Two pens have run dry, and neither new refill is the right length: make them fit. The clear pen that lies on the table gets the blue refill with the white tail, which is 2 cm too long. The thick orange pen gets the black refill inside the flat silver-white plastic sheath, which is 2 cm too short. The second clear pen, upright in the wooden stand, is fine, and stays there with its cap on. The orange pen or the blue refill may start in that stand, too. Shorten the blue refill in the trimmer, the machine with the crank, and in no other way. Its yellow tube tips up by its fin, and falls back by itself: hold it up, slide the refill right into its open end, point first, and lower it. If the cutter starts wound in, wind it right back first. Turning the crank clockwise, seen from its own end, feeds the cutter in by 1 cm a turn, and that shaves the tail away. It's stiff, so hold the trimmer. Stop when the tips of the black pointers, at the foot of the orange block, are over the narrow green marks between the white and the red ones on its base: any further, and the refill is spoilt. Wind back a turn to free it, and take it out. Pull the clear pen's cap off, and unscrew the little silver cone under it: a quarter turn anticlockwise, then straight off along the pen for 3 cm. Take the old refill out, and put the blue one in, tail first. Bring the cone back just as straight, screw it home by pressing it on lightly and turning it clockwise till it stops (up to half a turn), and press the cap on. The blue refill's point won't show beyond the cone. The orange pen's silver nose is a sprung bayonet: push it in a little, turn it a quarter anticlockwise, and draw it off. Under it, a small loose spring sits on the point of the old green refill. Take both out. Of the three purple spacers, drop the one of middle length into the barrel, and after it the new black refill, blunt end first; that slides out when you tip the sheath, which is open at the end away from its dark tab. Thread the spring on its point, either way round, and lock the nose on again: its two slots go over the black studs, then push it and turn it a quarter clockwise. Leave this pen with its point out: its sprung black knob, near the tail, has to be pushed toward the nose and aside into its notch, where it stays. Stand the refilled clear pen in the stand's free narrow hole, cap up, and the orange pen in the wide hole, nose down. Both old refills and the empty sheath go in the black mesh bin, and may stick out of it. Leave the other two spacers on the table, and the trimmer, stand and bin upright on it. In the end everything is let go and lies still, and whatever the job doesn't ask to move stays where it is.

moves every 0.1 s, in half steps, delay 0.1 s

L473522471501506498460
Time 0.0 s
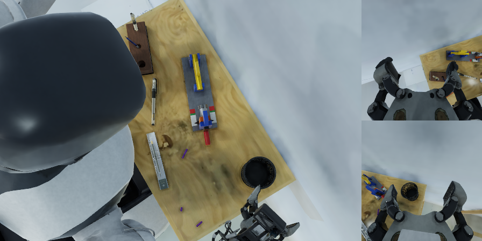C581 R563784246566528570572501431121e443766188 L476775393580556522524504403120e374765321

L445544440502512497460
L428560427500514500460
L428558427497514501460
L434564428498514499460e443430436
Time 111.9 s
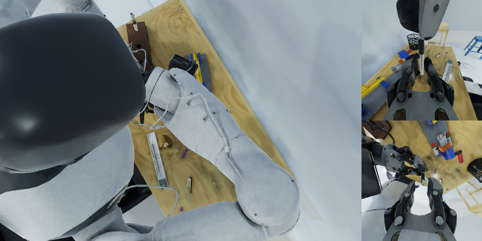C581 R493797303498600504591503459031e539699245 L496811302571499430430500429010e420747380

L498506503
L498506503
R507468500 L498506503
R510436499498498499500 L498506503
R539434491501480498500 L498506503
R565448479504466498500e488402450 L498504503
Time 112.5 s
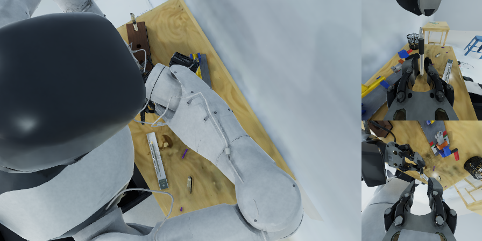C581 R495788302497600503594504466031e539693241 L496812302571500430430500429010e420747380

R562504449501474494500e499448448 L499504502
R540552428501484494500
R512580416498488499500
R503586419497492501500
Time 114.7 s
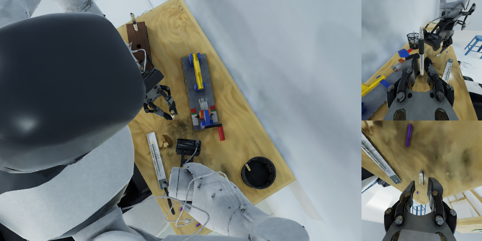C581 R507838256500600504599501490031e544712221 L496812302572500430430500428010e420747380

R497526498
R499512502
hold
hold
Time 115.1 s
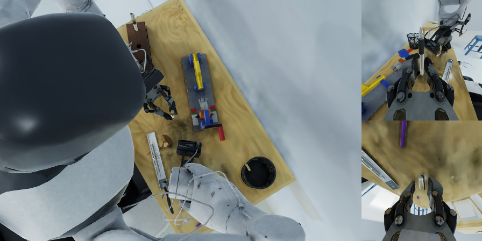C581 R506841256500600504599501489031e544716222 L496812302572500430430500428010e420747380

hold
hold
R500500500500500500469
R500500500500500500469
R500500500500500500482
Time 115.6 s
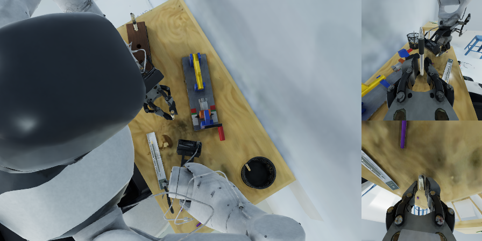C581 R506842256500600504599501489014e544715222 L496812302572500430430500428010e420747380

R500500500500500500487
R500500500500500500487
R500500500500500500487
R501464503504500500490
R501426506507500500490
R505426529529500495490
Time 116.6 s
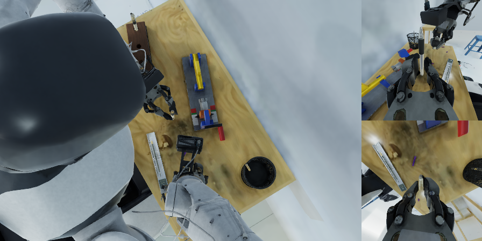C581 R508823270506589545599499488014e542710203 L496812302572500430430500428010e420747380

R498454548551504494490
R491450549551504494490
R487444551554504493490
R479438553554504493490e477554462
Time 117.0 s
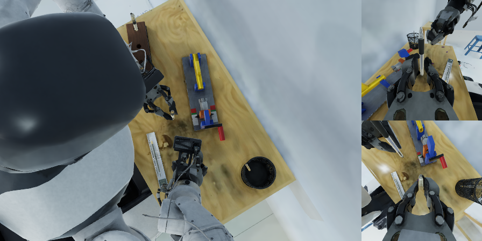C581 R507811282512563576599498485014e538716193 L496812302572500430430500428010e420747380

R473436554554504493490e478562475
R466432554553504495490
R464428555553502495490
R460426557554500493490
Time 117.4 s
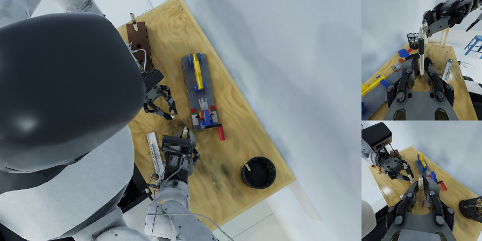C581 R501795295517527595599499483014e534729191 L496812302572500430430500428010e420747380

R461430556551502494490e477580521
R468462544538502495490e472574518
R478492531528502496490
R488514516513500498490
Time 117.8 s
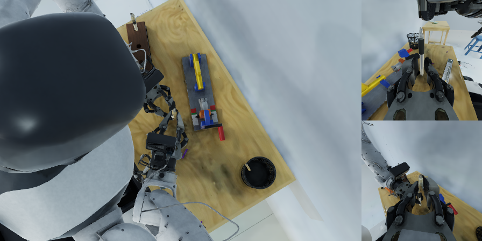C581 R496785304518496598598500482014e531741195 L496812302572500430430500428010e420747380

R495524504
R500514500
R500504500e493508493
Re493506493
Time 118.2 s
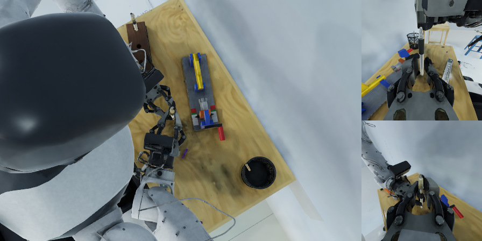C581 R495788305518495598598500482014e530745197 L496812302572500430430500428010e420747380

hold
hold
hold
R499508502
R501518503
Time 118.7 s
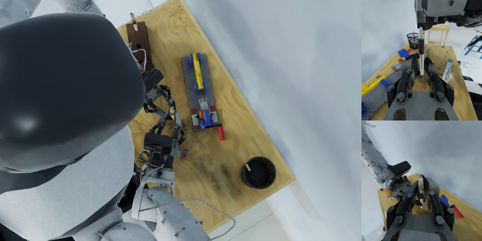C581 R495788305518495598598500482014e529746196 L496812302572500430430500428010e420747380

R499528502
R499532502
R499528502e483522497
R499520502e484518492
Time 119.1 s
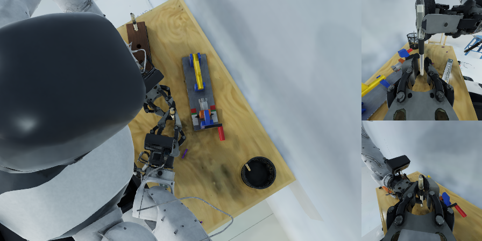C581 R495794305518495598598500482014e527749197 L496812302572500430430500428010e420747380

R500518500
R500516500
R500512500 L501496498
R498510499 L499494497
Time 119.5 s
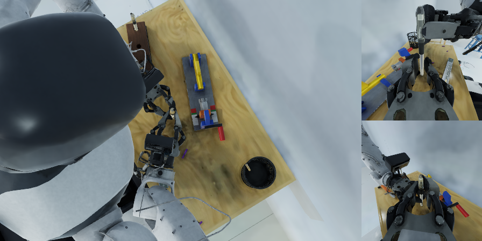C581 R495796305518495598598500482014e526751196 L496813303572501430430500428010e420747380

R500504500
R500504500
R500504500
R500504500
R500504500
R500504500
R500504500
R501504498
R501504498
R501504498
hold
R501508498
R501512498
R500512500
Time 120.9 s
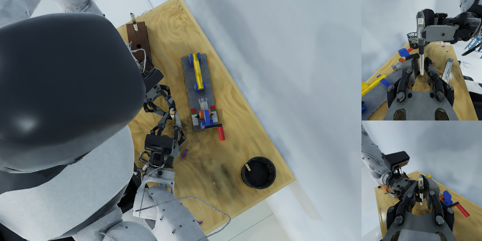C581 R495796305518494598598500482014e525751196 L496813303572501430430500428010e420747380

R500510500
R501510498 L501496498
R501510498 L502496497
R501502498 L502496497
R501494498 L502496497
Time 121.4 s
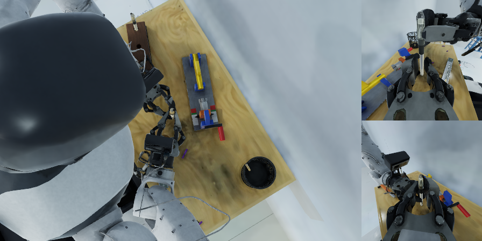C581 R495796305518494598598500482014e525751196 L496813303572501430430500428010e420747380

R501494498 L502496497
Re495502492
Re494504494
hold
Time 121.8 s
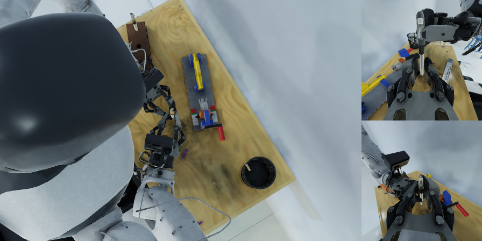C581 R495796305518495598598500482014e525751196 L496812303572501430430500428010e420747380

hold
hold
R500500500501500498537
R500500500501500498537
R500498500500500500529 L500506504
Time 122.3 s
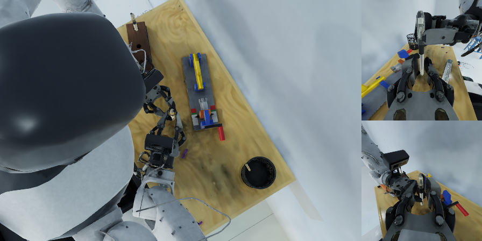C581 R495797305518496598598500482041e525751195 L496811301571499430430500429010e420747380

R499494502502500501509 L500510512
R499492502 L498510511
R499492502 L499510509
R499492502 L499510509
R493496463 L499510509
R485502425498500499500 L499510509
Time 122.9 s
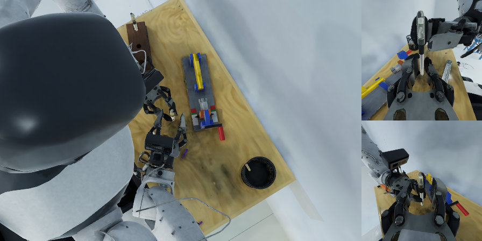C581 R495795303518494598598500482050e525749193 L496811301571499430430500429010e420747380

R482532423475492499500 L499510509
R486546439456486499500 L499508506
R493544451453486497500e512434454 L474500542501482503490
R493542454453486497500e506440457 L449494582501466503491
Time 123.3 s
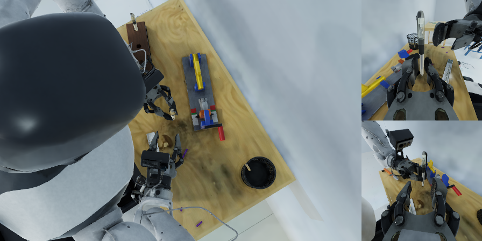C581 R491805289510521597599495491050e526740185 L495811306575500434434501425010e417746381

R495542455452486498500 L435492594499462502490
R496540457451484495500 L437490590498462499490
R496540457453484497500 L440490592498460499490e414482503
R496540457453484497500 L442492593497460501490e417482498
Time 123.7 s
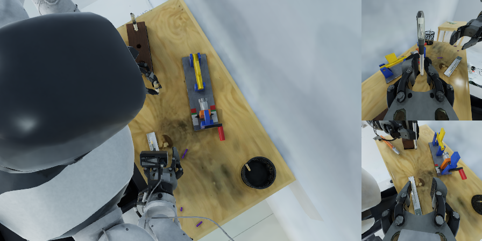C581 R488817278500556583600494504050e529731181 L482810326591500457457501409010e402741384

R496542457453484497500 L449492600497458501490
R494540461453484497500 L456494602499460502490
R493540463455484496500e519500530 L464494600500462500490
R492538464457484497500e519508538 L471494600500462500490
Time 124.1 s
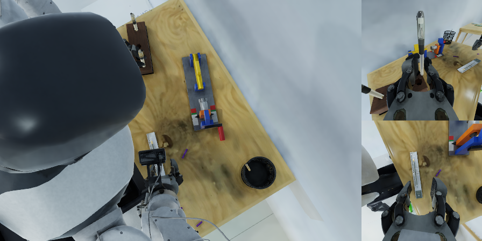C581 R487827268493583556598496518050e532727185 L473808348599500487487500401010e390738383

R494532472463488498500 L480508577500470500491
R495526481472490499500 L486518557500478500490e476510485
R500518488482492498500 L493522526500490500490e482516484
R501510494489496498500 L496522507
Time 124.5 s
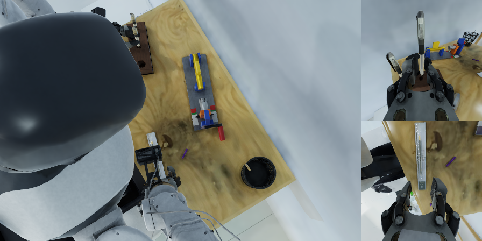C581 R485833262490593535597500526050e535728192 L469811360600500503503500400010e386738382

R501504498 L501514498
hold
hold
hold
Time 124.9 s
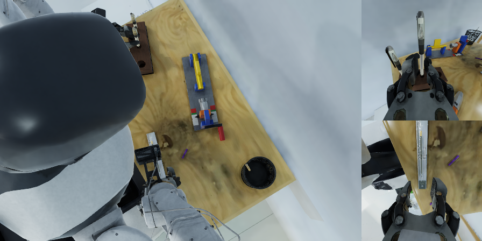C581 R485834262490594533596500526050e536730194 L470813360600500503503500400010e386740381

hold
R503522499 L499502502
R504546500 L499504502
R503542499 L499508502
R499526497 L500510500
R498510499 L500510500
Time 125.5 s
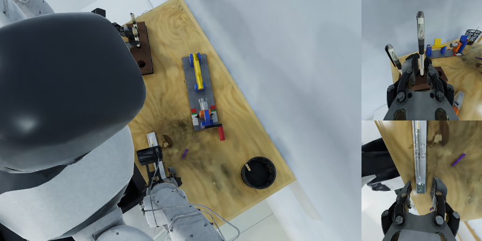C581 R486841262491594533596500526050e536732196 L469814360600500503503500400010e386741380

L500510500
L499520502e491514488
L499530502e493522481
L499526502
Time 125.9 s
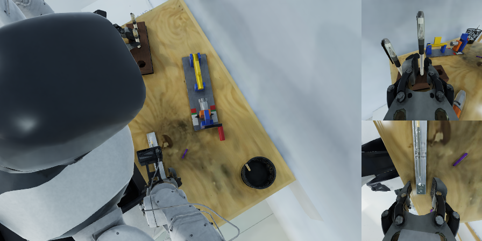C581 R486841262491594533597500526050e536733196 L469818360600500503503499400010e386744378

L500516500
L500508500
hold
hold
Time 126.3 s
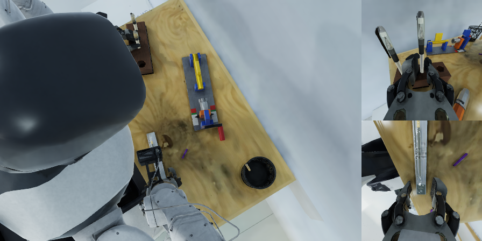C581 R486841262491594533596500526050e536733196 L469820360600500503503500400010e386746377

hold
hold
R500500500501498498460 L500500500501500503522
R500500500501498498460 L500500500501500503522
R500500500500500500464 L500498500500500500517
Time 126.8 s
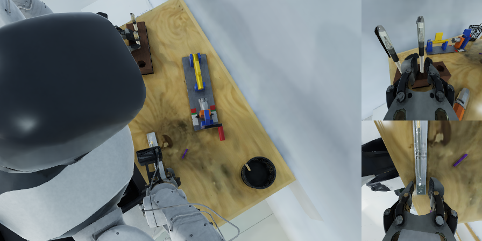C581 R486841262491594534596500527024e536733196 L469820360600501503503500400028e386746377

R500500500500500500477
R500500500500500500477
R500500500500500500477
hold
R506472494500502500490 L459490498
R512442489500504500490 L418480496
